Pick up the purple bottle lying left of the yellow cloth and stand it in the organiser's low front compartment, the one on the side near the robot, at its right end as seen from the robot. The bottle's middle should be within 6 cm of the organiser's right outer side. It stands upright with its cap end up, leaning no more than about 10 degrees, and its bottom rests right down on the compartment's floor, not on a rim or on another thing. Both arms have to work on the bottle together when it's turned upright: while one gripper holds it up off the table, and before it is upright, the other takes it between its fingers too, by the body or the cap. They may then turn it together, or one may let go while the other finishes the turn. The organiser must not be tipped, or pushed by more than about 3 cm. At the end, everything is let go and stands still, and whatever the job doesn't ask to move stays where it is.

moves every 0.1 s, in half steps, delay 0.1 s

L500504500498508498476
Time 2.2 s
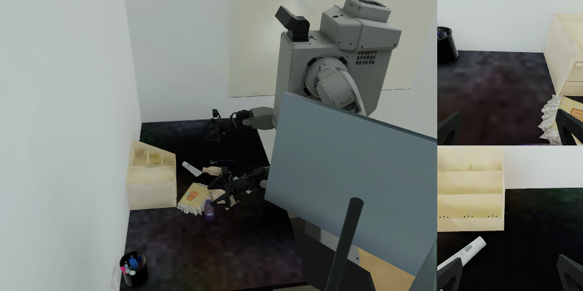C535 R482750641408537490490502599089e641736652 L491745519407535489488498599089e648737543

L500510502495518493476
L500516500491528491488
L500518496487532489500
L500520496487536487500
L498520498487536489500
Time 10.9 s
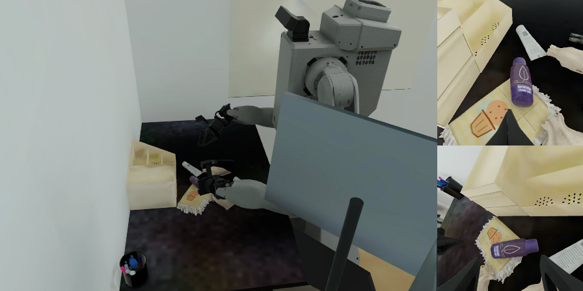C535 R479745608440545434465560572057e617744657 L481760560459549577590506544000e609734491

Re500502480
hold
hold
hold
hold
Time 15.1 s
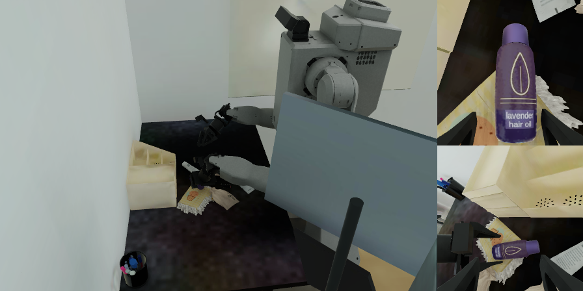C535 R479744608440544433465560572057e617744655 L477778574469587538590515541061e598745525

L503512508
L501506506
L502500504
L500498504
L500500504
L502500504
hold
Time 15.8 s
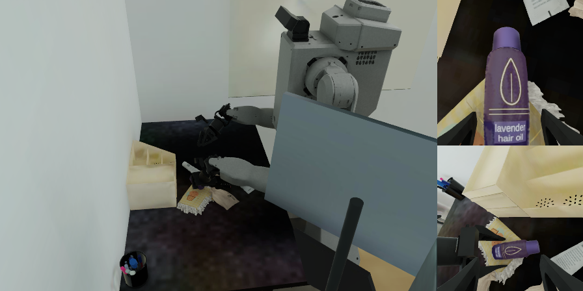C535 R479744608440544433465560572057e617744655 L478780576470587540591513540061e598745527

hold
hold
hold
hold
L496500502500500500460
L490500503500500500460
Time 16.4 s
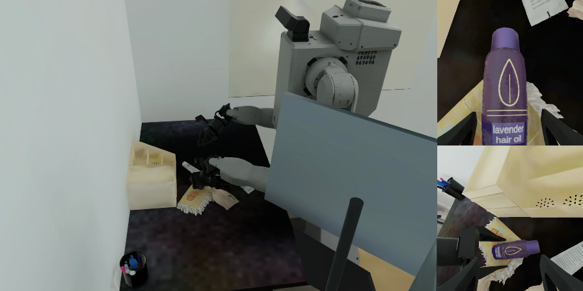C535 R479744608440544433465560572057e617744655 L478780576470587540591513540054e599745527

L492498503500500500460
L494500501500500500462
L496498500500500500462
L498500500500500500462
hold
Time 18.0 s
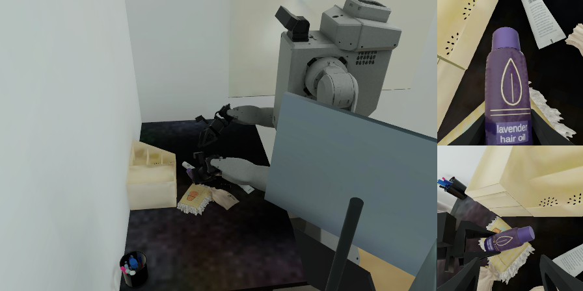C535 R479744606441544433464560571057e616744659 L476770576462576552589513545038e602746530

R495496489494496495500e480498540 L513480507533496511490
R498498482492494495500e477496552 L510476505533496513490
R498502482495492493500 L507476507533498513490
R491500489493494493500 L508476505533496513490
R493496473487490491500e464498535 L506478503533496513490
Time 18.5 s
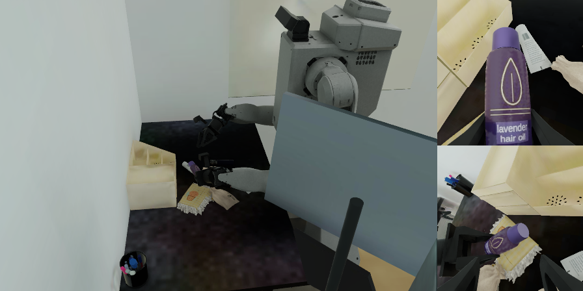C535 R478743604446543428463565567057e611743667 L478764576453553571586510550038e611746538

R495494467487490491500e461496546 L508480503533496513490
R495500487498494496500 L508492503520498506490
R490502501498498498500 L506492503518498506490e515498495
R495500487492496495500e474492542 L504486502519498508490e513498491
R498502484493494493500e469488553 L504484498519498510490
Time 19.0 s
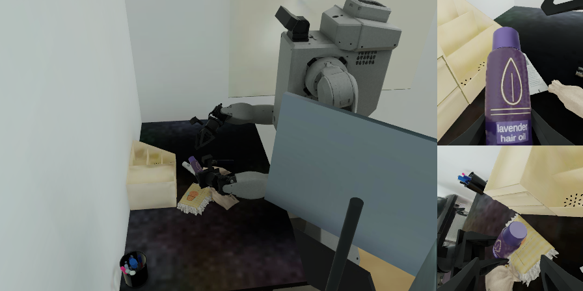C535 R477741598453539421463572558057e604743672 L478760576447531579584505554038e615746543

R497504492499494494500 L506490499517498508490
R490500499496498496500 L506492497520498506490
R495500485495496493500e470488543 L506488503519498508490e511498495
R502500482495494493500e466484557 L504488502516498506490e509500487
R500504498 L504498498506500503490
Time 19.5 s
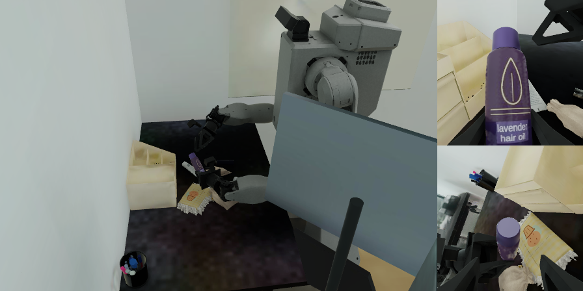C535 R478741593460536416463578551057e599742678 L478756576444514581582502557038e617746544

R486504517
R495506506
R502506496
R502506498
R502504498
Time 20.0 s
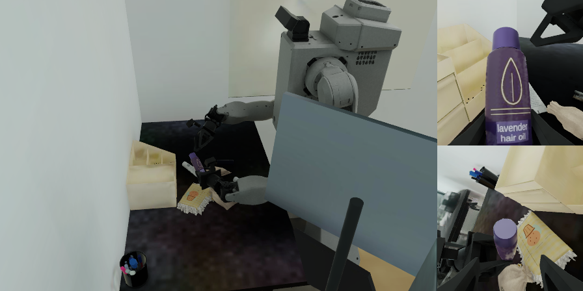C535 R476741594460537416463577552057e595740684 L479756576444513582582502557038e617746543

R502504498
hold
hold
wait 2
R492506481
R485508466
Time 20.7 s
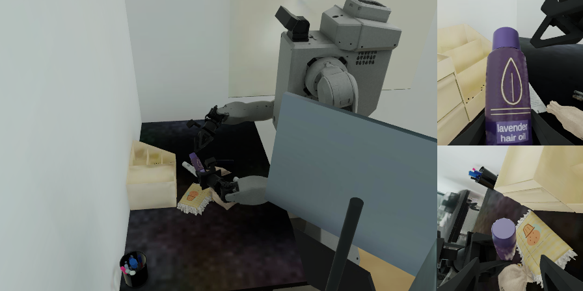C535 R476742594460537416464577552057e595740684 L479756575444513582582502557038e618746542

R482508462498502502500e463494512
R484496476e462486537
R487500493
R476502504
R485504488e465488525
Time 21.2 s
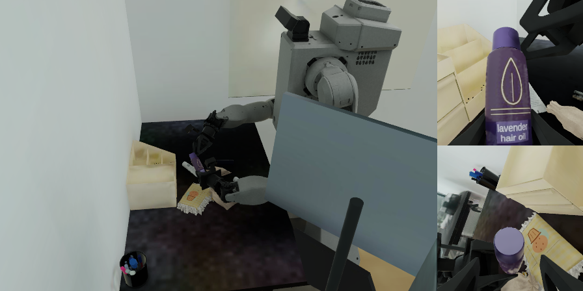C535 R474744587459537416464578552057e590739686 L479756575444512582582502557038e618746542

R492498479e465486531
R493500489
R478500504
R487502493e475492512
R493500491e474490518
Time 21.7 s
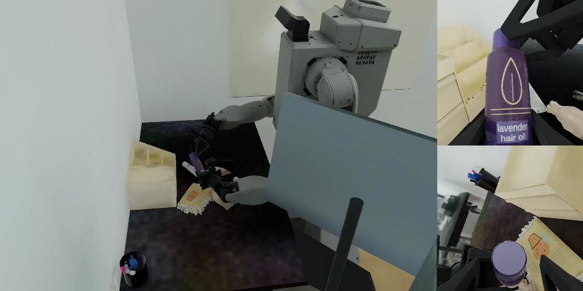C535 R472745583459536416464578551057e584738689 L479756575444512582582502557038e618746542

R496498498
R489496511
R493498505
R496500504
R496500504
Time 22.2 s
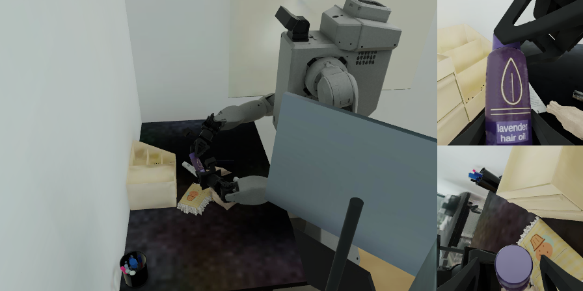C535 R472745582459536416464578551057e582737691 L479756575444512582582502557038e618746542

hold
hold
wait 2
R500500500500500500460
R500500500500500500460
R500500500500500500460
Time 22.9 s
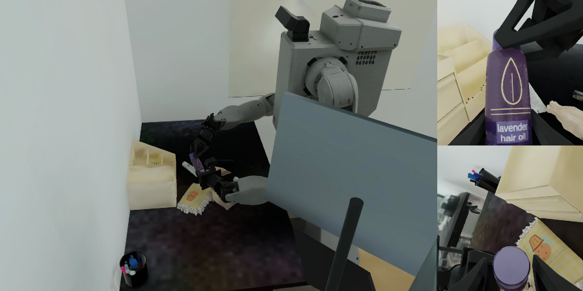C535 R472745582459536416464578552037e582736691 L479756575444512582582502557038e618746542

R500500498500500500470
R502500498500500500470
R502498498500500500470
R500498500
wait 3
L500500500500500500528
L500500500500500500528
L500500500500500500525
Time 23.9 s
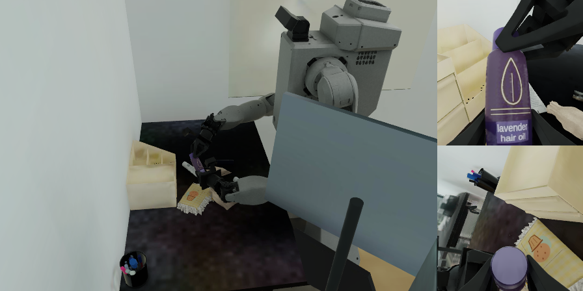C535 R471745582459537417464577552031e582736691 L479756576444512582582502557049e618746542

L500500500500500500507
hold
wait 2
R496500504502500500490 L509496487
R493500507506502503490 L519492474
R480500520514506505490 L532490457
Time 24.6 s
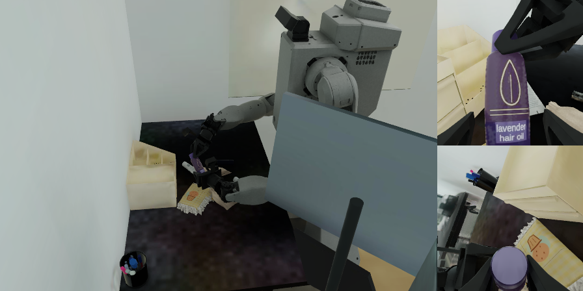C535 R471745583459537417464577553031e581736691 L480755575444512582583502556065e619745542

R471500531517508510490e475482530 L540490444
R458492544525510514490e466476537 L544490442e542492458
R446490557532510517490 L546490444e542490458
R442490559534512517490 L546490444
R447490553530512517490 L542490444
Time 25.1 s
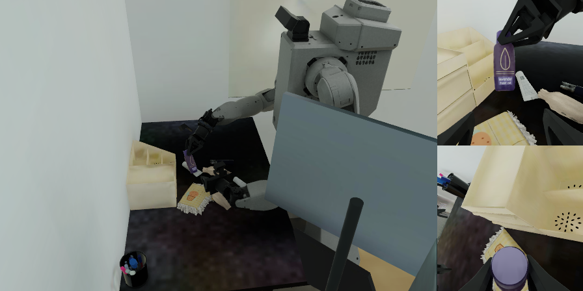C535 R462747593448550431463560571031e576733697 L489751562444512582583503556065e627744535

R449492551530512517490 L527494470
R451494553533512515490 L511500491
R449494553533512515490
R446494555532512517490e464478521
R449494551531512515490e464478521
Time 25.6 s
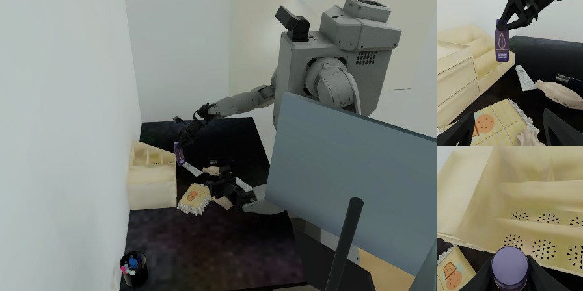C535 R450746606434558452465532588030e569729700 L494751555443513582582503557065e631743531

R455496548527512513490
R462492539521510512490
R480496520511504507490
R487500515510502505490
R484500517512504505490
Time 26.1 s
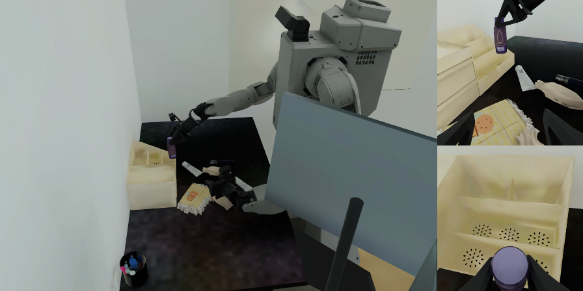C535 R441745616426559468470512594030e564726702 L494751555444513582582503557065e631743531

R482496518512506505490
R482496516508504505490e483486512
R487498513508502505490e483484514
R484496517508504505490
R484494519508506505490
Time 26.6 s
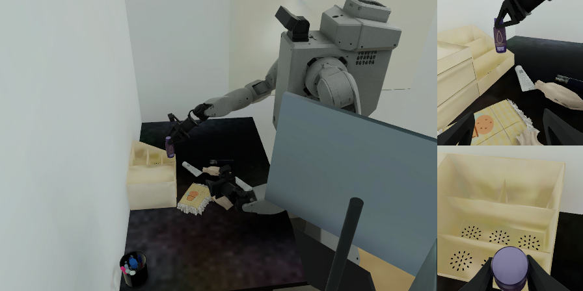C535 R439746618423559474471504596030e561724704 L494751556444513582582503556065e631743531

R485494513508504505490
R491496507506502503490
R496498504
hold
hold
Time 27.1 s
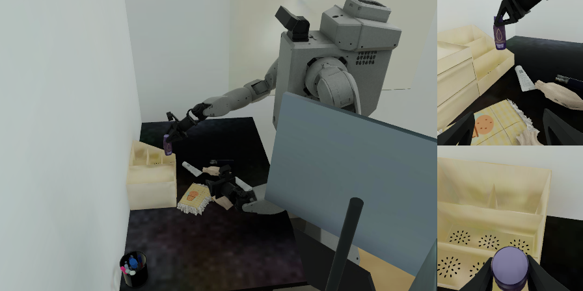C535 R436745621422558478473500596030e560724704 L494751556444513582582503556065e631743531

hold
R496528504
R495554506
R497566506
R500540504
R500530500
R500526496
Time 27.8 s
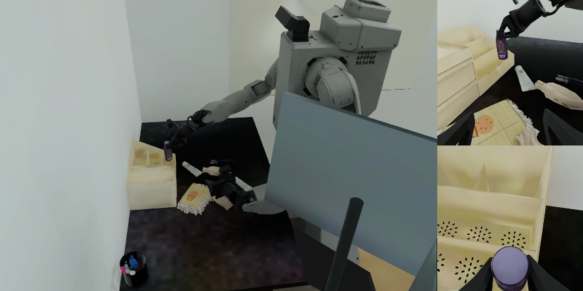C535 R436756623422559480474498597030e561724704 L494751556444513582582503556065e631743531

R500526496
R502526496
R501522494
R501518494
R503516494
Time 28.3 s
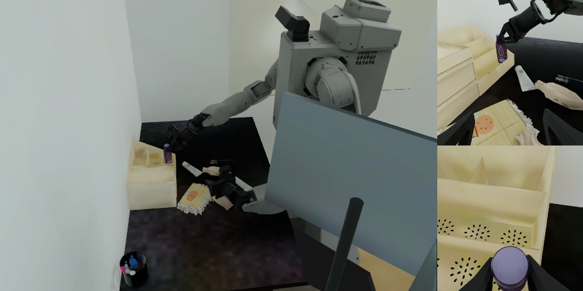C535 R435761623421558480474498597030e562725703 L494751556444513582582503556065e631743531

R503514494
R501516494
R501514494
R503506494e509508491
R503502494e509508493
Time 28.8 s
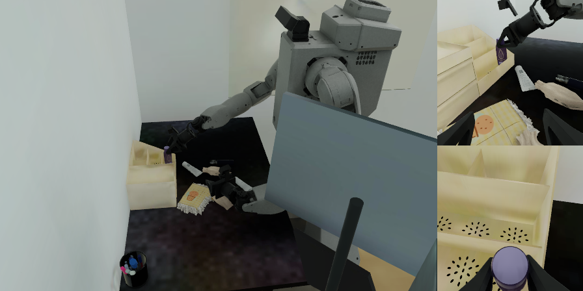C535 R435764623421558480474498597030e562725703 L494751556444513582582503556065e631743531

R505504494
R505504494
R503504494
R502502496
R502502496
hold
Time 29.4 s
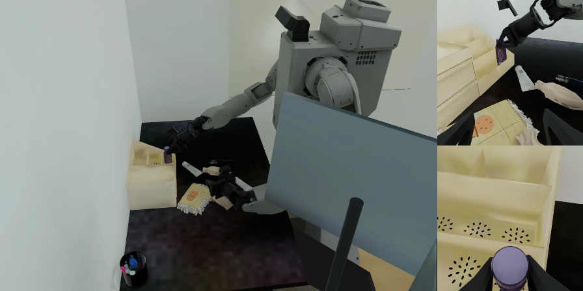C535 R435764623421558479474499597030e563726702 L494751556444513582582503556065e631743531

hold
R502502498498500500530
R500500498498500500530
R502502500500500500527
R500500502500500500507
R498498502
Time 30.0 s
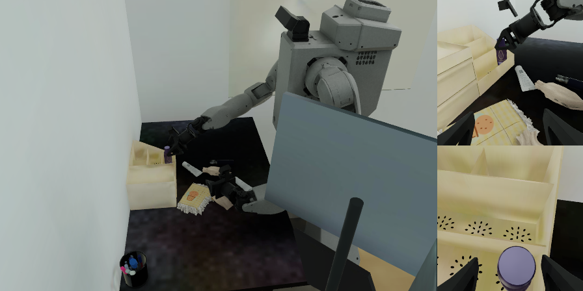C535 R435764622421558479474499596059e563726702 L494751556444513582582503556065e631743531

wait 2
R512486505
R523470508
R539454512
R546444519
R550442521
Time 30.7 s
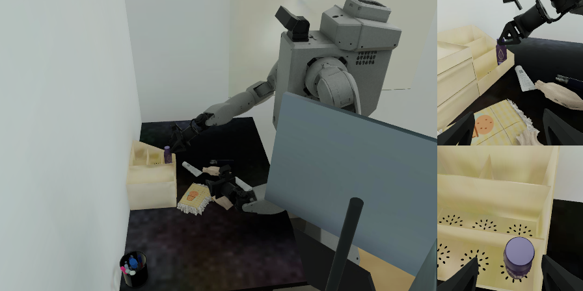C535 R440758623421558478474501597059e566725704 L494751556444513582582503556065e631743531

R553444517
R533468509
R514492505
R502506504
R500504504
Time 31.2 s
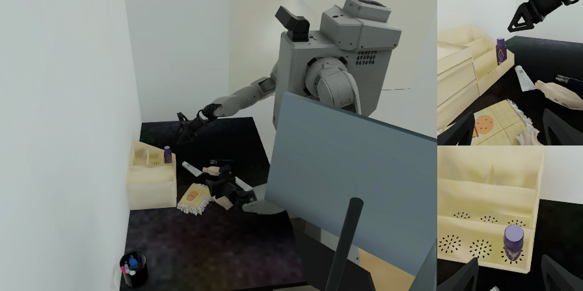C535 R448748625421557478474500596059e571723711 L494751556444513582582503556065e631743531

hold
hold
hold
hold
hold
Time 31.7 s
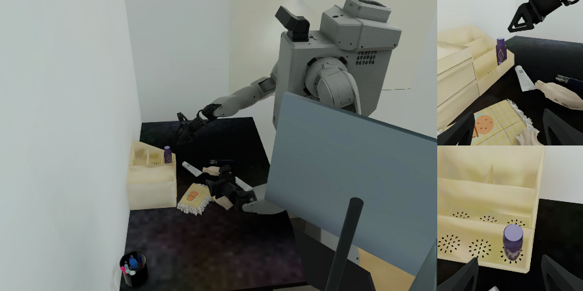C535 R448748625421558478474500596059e571723711 L494751556444513582582503556065e631743531

hold
hold
hold
hold
hold
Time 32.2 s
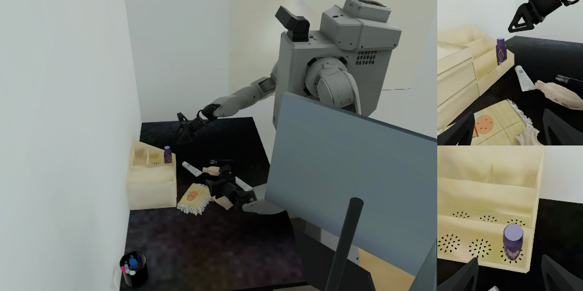C535 R448749625421558478474500596059e571723711 L494751556444513582582503556065e631743531

hold
hold
hold
hold
hold
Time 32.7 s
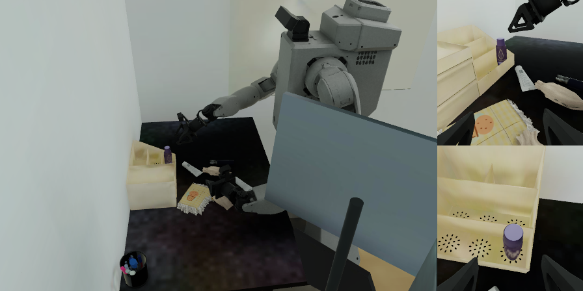C535 R448749625421558478474500596059e571723711 L494751556444513582582503556065e631743531

done
